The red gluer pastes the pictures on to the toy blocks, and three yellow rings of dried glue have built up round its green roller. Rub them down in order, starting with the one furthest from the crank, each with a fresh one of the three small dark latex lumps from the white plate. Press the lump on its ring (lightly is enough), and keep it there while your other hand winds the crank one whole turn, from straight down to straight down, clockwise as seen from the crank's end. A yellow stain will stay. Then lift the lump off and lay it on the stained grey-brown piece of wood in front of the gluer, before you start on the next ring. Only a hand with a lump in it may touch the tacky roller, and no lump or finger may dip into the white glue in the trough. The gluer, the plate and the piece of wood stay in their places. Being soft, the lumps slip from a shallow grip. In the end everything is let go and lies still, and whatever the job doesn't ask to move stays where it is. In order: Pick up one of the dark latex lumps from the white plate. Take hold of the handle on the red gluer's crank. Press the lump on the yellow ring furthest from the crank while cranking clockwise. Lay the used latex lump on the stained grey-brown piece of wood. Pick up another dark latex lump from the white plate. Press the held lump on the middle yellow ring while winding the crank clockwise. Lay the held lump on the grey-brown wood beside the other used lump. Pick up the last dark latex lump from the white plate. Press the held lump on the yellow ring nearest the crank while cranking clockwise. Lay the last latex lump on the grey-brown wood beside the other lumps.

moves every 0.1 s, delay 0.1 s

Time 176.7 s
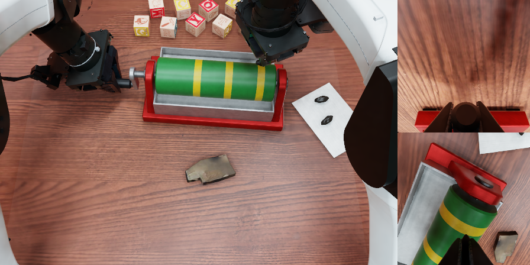C565 R528642342500600496539497408006 L459671351540592500508496600018

R500502502 L500511492495500500500
R500506503 L500511492496500500500
R501511503 L500511493496500500500
R502514501 L500511492495500500500
R504517498 L500511492495500500500
R506520494496501499500 L500511492495500500500
R506520493495501499500 L500511493496500500500
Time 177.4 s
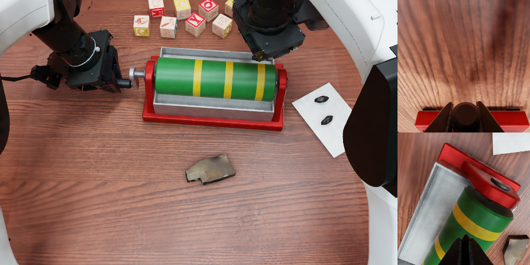C565 R527644345498600500540501408006 L459671351540592500508496600018

R507519492495501498500 L500511493496500500500
R507516493496501498500 L500511492496500500500
R507516492496501498500 L500511492496500500500
R507515492496501498500 L500511492496500500500
R507513492496501498500 L499511493496500500500
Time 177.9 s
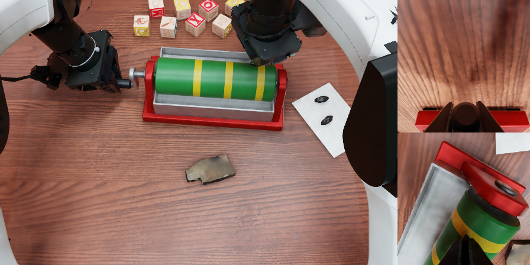C565 R527648345498600500540501408006 L459671351540592500508496600018

R507512493496501498500 L499511493496500500500
R506513494496501498500 L500510493496500501500
R506513494496501498500 L500511493496500501500
R506513494496501498500 L499511493496500501500
R507512494496501498500 L499510493496500501500
R507512494496501498500 L499511493496500501500
R506512494496501498500 L499511494496500501500
R506511494496501498500 L499511494496500501500
R506511494496501498500 L499511494496500501500
R506510494496501498500 L499511494496500501500
R506510494496501498500 L499511495497500501500
R506510494496501498500 L499510495497500501500
R506509494496501498500 L499511494496500501500
R506509494496501498500 L499511493496500501500
R506508494496501498500 L499511494496500501500
R506508494496501498500 L500508502496500501500
R506508494496501498500 L500505510496500501500
R506507494496501498500 L501496524
